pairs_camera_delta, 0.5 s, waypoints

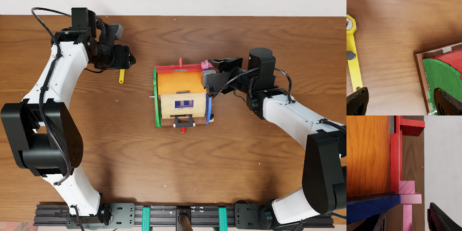R 125 -156 744, -59 -46 66, -2 -81 -58, 38. L -155 -177 757, 42 -6 91, 91 6 -41, 60. Camera 786, 0 -32 -95

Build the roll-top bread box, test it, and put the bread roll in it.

R: position x=+12 y=-3 z=+3 rotation rx=-0.1 ry=+1.6 rz=+1.7 | L: position x=+0 y=+0 z=+0 grip=-1
